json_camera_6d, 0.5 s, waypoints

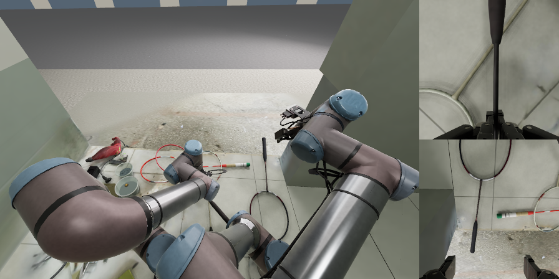R 323 6 697, -2 28 96, -100 -6 0, 88. L -74 247 940, -2 69 72, -77 45 -46, 7. Camera 913, 2 -70 -72
{"right": {"position": [0.323, 0.006, 0.697], "rotation": [-0.061, 0.956, -0.285, -0.998, -0.064, -0.002], "gripper": 0.088}, "left": {"position": [-0.074, 0.247, 0.940], "rotation": [0.640, 0.562, -0.524, -0.768, 0.449, -0.457], "gripper": 0.007}}

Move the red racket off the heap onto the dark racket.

{"right": {"position": [0.323, 0.006, 0.697], "rotation": [-0.061, 0.956, -0.285, -0.998, -0.064, -0.002], "gripper": 0.088}, "left": {"position": [0.103, 0.179, 0.980], "rotation": [0.414, 0.641, -0.647, -0.910, 0.286, -0.299], "gripper": 0.000}}
